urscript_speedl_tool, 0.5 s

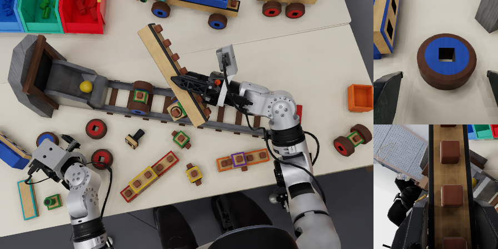R -17 620 247, -95 6 32, 23 82 53, 31. L -334 797 130, -68 52 52, 60 0 80, 68. Camera 822, 0 97 23, 100 0 0

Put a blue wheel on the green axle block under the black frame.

speedl(in_tool([0.000, 0.000, 0.000, 0.00, 0.00, 0.00]), a=5) # right
rq_move(255) # right
speedl(in_tool([0.000, 0.000, 0.028, -0.01, 0.01, 0.01]), a=5) # left
rq_move(43) # left
